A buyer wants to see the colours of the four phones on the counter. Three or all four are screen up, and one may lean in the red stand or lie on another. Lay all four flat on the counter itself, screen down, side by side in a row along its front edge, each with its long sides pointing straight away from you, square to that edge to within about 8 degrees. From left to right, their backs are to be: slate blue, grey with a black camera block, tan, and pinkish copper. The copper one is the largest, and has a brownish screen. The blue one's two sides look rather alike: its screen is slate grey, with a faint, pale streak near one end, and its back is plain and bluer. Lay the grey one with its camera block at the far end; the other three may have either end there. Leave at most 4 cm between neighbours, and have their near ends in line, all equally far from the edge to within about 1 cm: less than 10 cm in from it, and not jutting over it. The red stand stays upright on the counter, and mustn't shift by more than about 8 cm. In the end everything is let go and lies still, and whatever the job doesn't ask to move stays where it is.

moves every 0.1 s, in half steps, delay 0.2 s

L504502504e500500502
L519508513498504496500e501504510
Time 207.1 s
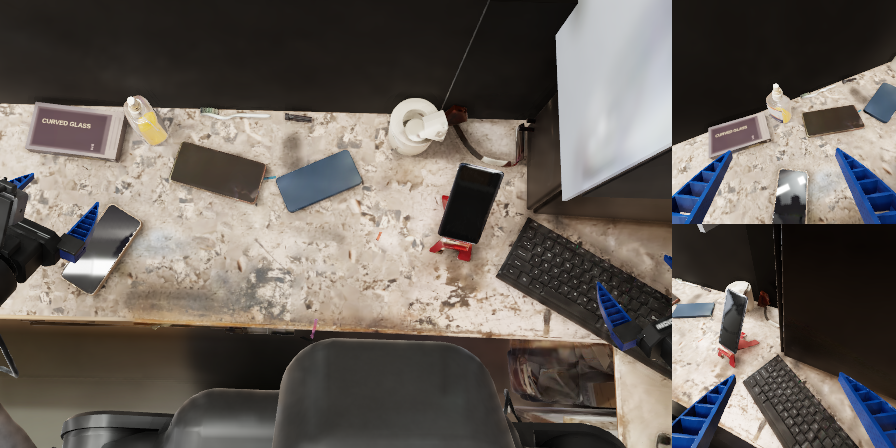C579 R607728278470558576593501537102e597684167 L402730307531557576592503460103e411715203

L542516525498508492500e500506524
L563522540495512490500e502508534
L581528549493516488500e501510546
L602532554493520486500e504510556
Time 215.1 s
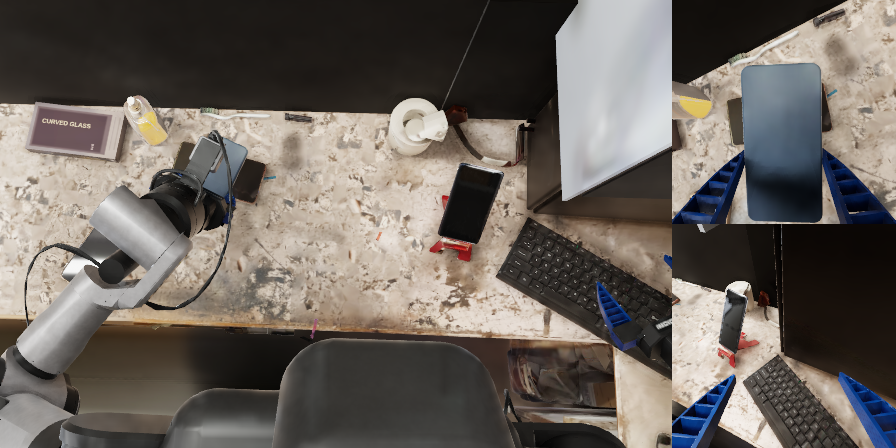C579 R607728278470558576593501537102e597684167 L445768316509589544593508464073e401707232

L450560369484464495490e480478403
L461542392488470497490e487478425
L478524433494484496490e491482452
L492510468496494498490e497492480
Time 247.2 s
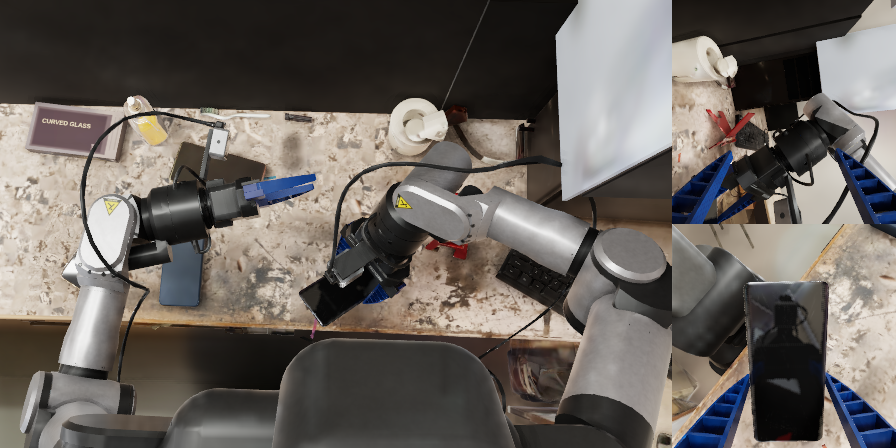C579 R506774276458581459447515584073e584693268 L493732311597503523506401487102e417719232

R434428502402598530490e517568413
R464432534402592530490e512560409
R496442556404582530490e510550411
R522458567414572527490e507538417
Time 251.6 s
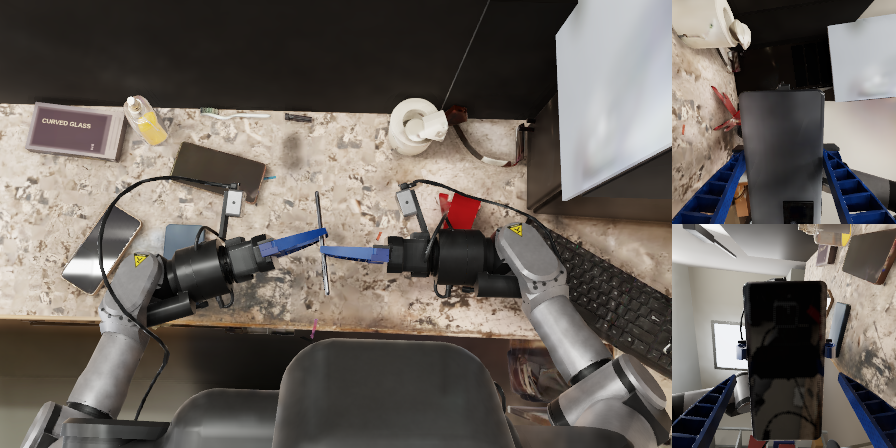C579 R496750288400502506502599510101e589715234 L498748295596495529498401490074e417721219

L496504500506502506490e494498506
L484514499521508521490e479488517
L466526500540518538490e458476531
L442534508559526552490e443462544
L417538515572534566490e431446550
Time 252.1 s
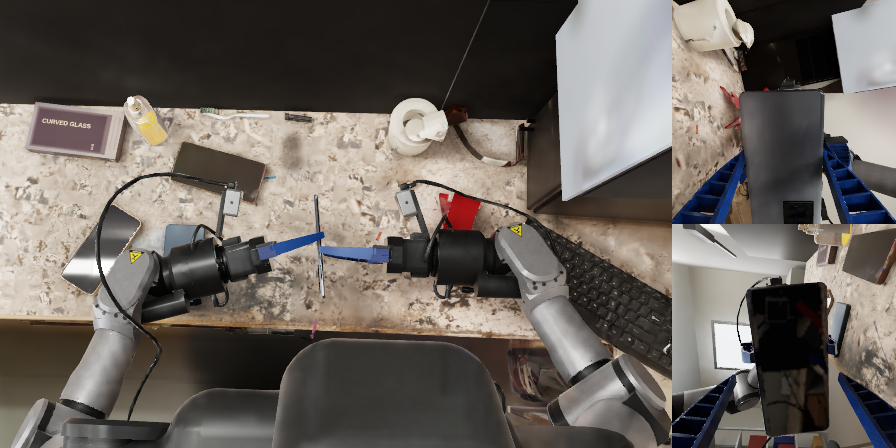C579 R496750288400502506502599510101e589715234 L495751294597503524508403479074e413718221

L393536527581542573490e427432553
L370528540585548575490e429420555
L353516553581552575490e435410550
L345500560573552576490e442406542
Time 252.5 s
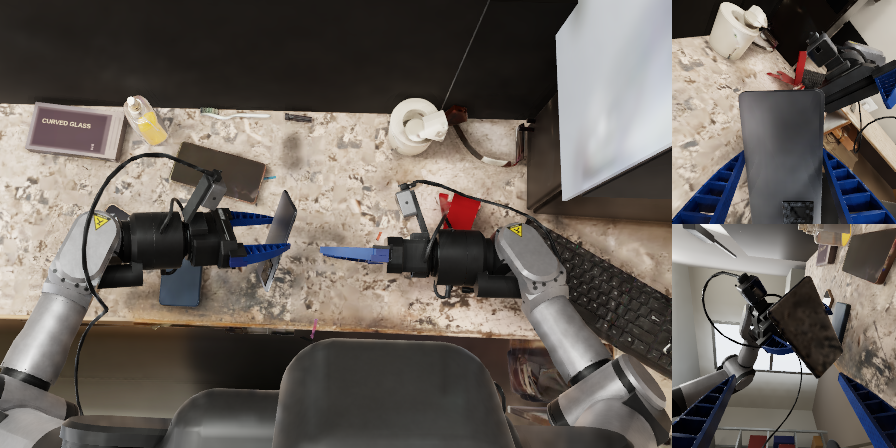C579 R496750288400502506502599510101e589715234 L476759298591541510535442427074e400707231

L352480563564550568490e454410533
L369470556552544559490e465422522
L399468546537532546490e477438513
L440476528520518527490e487462509
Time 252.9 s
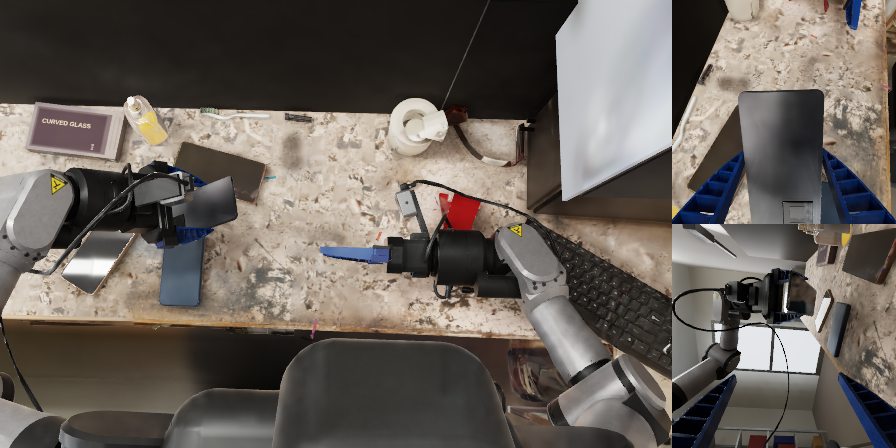C579 R496750288400502506502599510101e589715234 L445759309563577512515503401074e389689239

L477490511507506510490e496484504
L496498502
hold
L498498504
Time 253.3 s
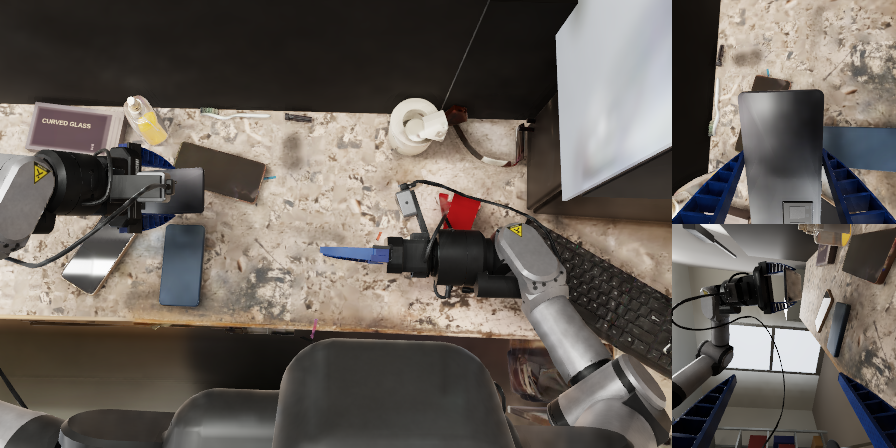C579 R496750288400502506502599510101e589715234 L434755314551585515502516401074e386682240

L498498504
L498498504
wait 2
L506506496502506502490e502502504
L525522482502522506490e507508512
L548544463501542512490e516514525
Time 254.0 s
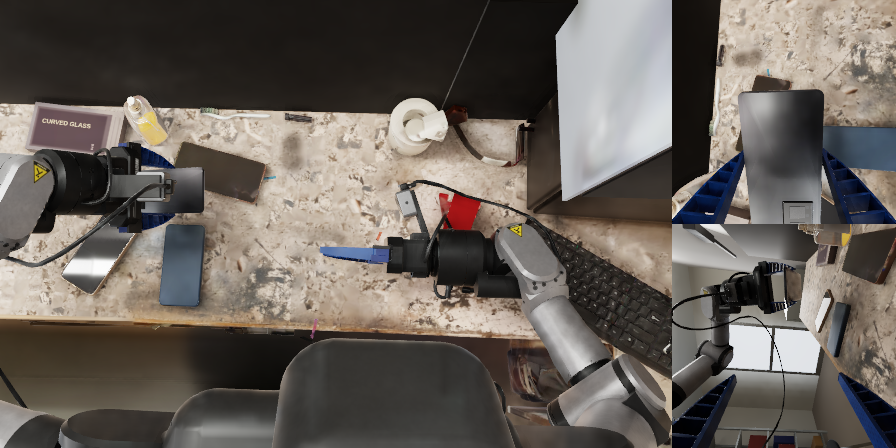C579 R496750288400502506502599510101e589715234 L434756314550585515501517401074e387682241

L567560446501560516490e524520537
L574568433503574520490e531522544
L574568427507586522490e537522550
L565564426507594524490e542518556
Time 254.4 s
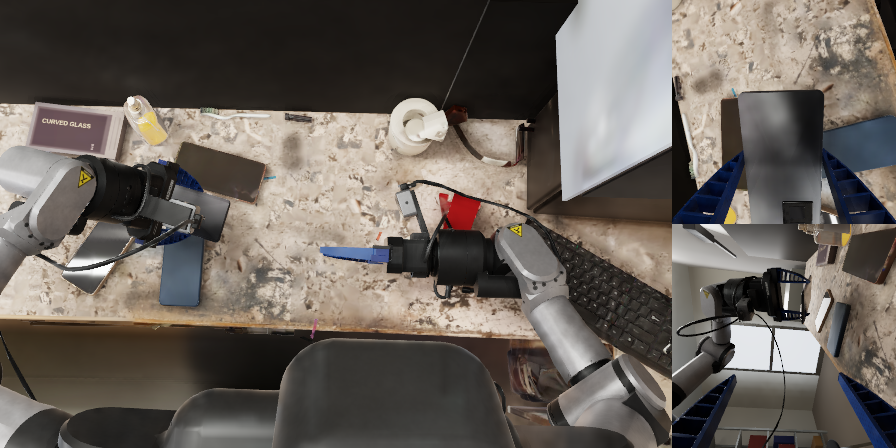C579 R496750288400502506502599510101e589715234 L443765305544590500466517408074e390685246

L552556431507598524490e546512557
L536546442509596521490e546506555
L521538455509588519490e541502548
L510528465507574518490e537500542
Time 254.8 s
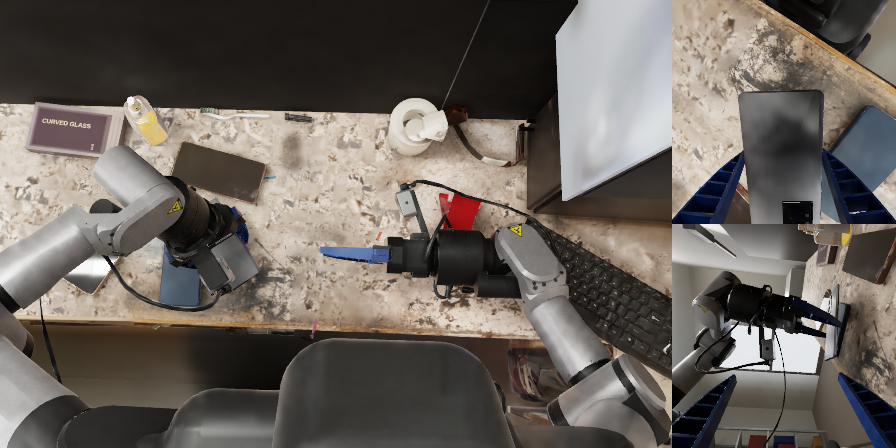C579 R496750288400502506502599510101e589715234 L454778291521596483412511453074e398688257

L505518478505556514490e530498532
L501510490503534510490e519498519
L502504496502514504490e508500507
hold
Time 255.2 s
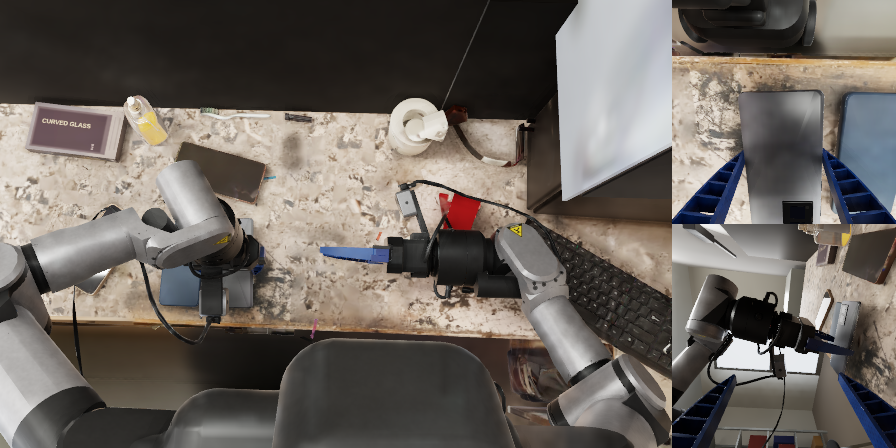C579 R496750288400502506502599510101e589715234 L456784285501598482400501500074e405688264

hold
hold
hold
L498512500
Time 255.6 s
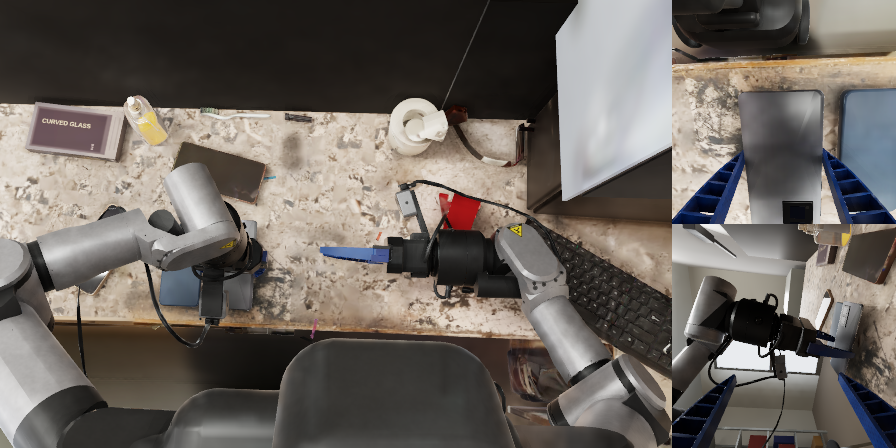C579 R496750288400502506502599510101e589715234 L456784284500599483400500503074e406688265

L500524500
L502530496
L502524496
L500518496e506498508
L502510498498500500514e507492510
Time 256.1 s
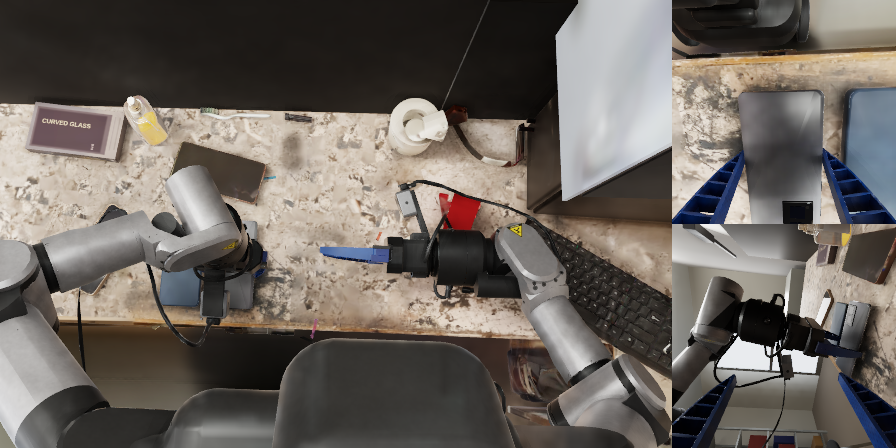C579 R496750288400502506502599510101e589715234 L456788285500599483400500504074e407689265

L502502502500500500512
L502500502500500500509
hold
L500488498
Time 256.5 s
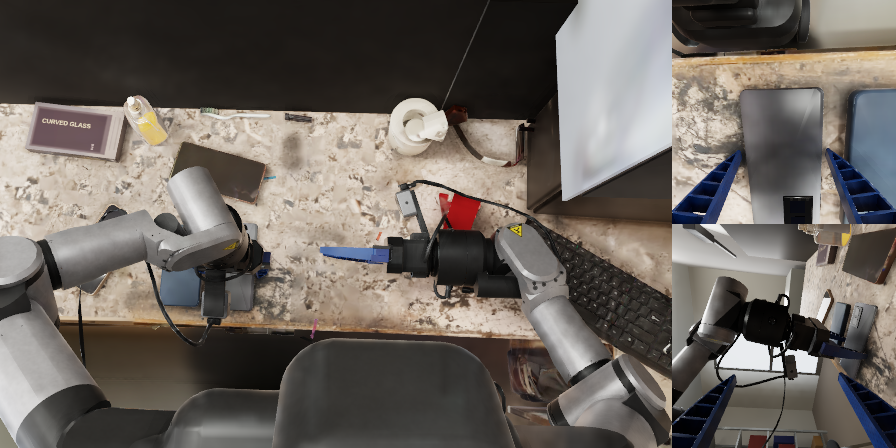C579 R496750288400502506502599510101e589715234 L456790285500599483400500503084e407689266

L502476498
L500470502
L500482502
L500482502502500500518
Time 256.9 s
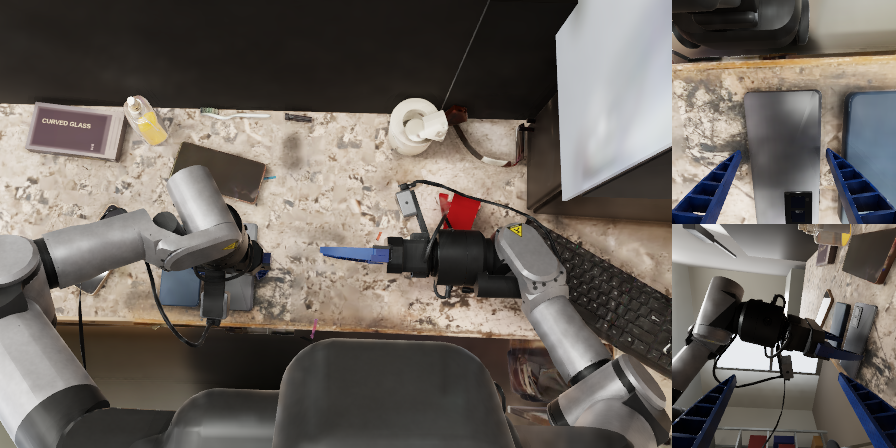C579 R496750288400502506502599510101e589715234 L456787284500598482400500504084e407687267

L500474500500500500518e495474508
L500470504500500500510e495468512
L498470504
L498482502
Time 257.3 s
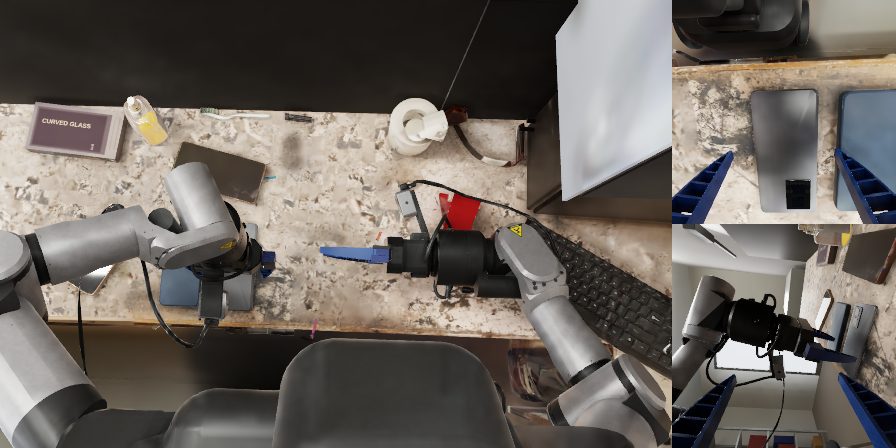C579 R496750288400502506502599510101e589715234 L456782284500598482400500504101e405684267

L498494500
L500500500
hold
L501500512502494500500e502502500
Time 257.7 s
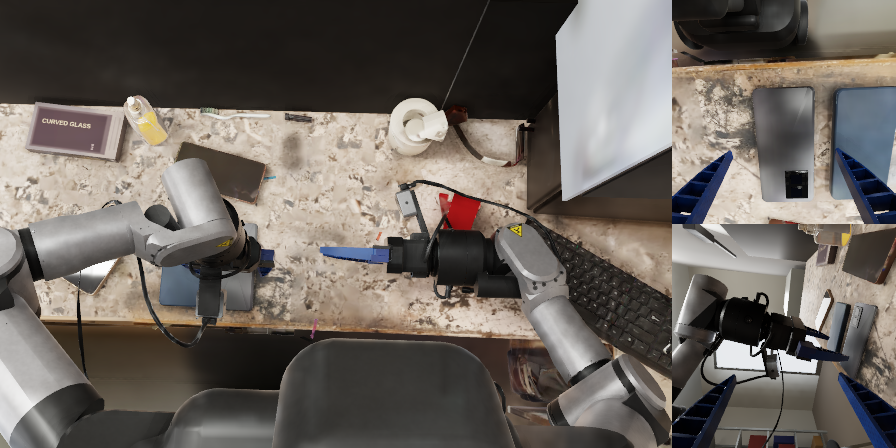C579 R496750288400502506502599510101e589715234 L456779284499598483400500504102e405682268

L499502540506478504500e508504503
L499504576510458505500e517510511
L497502604514440507500e525514514
L492498623516426507500e531516516
L486496623514418505500e535516518
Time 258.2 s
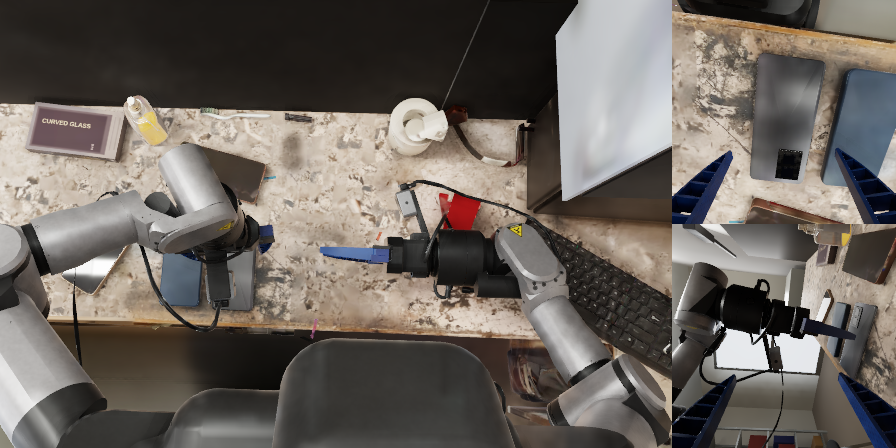C579 R496750288400502506502599510101e589715234 L455780295500599488402497481102e407683269

L479494616512414503500e537516518
L478496600510416503500e537516516
L477498580508422501500e535514514
L480500557504432500500e531512510
